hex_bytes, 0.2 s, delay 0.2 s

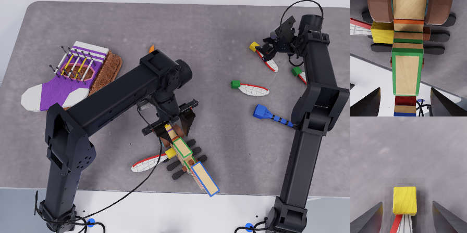R 323 783 628, -53 65 54, 71 -1 70, 45. L 10 702 236, 27 85 -46, 84 3 54, 44. Camera 824, 0 92 39, 100 0 0

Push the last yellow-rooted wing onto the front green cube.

7FD7FC83E8008008007A58008008008008008007D0
